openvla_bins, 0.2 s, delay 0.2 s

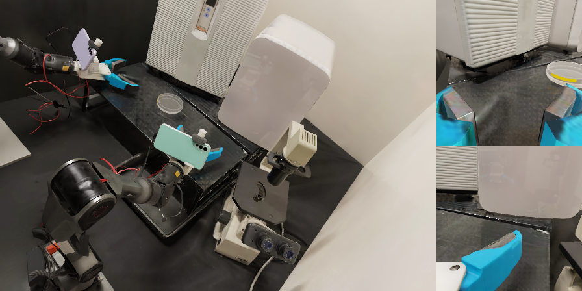R -51 -20 971, 36 -48 80, 85 52 -7, 133. L -317 -259 1078, 77 -4 63, 43 76 -49, 130. Camera 702, 33 -66 -68

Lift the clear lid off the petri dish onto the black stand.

114 119 132 132 118 116 244 140 137 124 120 138 139 232
